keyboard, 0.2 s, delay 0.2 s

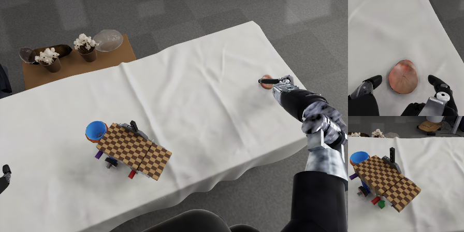R 402 733 533, -7 76 64, 99 0 10, 77, tips 28 -10 146, 18 88 142, 2 26 75, -14 30 76, -32 34 79. L -491 631 172, -19 60 78, -28 -79 54, 36, tips -16 18 141, -5 78 137, 6 33 70, 22 35 69, 39 39 70. Camera 764, 1 89 45, 100 -1 0

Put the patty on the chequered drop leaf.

R> a1 f9 w3 z7 L> z4
